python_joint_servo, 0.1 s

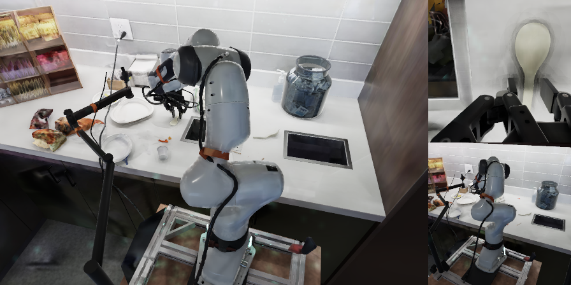R joints 22 45 17 -91 -17 133 44, 557 412 17, -1 -1 -100, -3 100 -1, 34. Camera -397 -75 877, 68 21 -71, 29 -96 0
arm.servo_j([0.389, 0.785, 0.293, -1.584, -0.290, 2.323, 0.771])
arm.gripper.move(0.034)

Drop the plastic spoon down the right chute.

arm.servo_j([0.389, 0.796, 0.293, -1.579, -0.296, 2.342, 0.760])
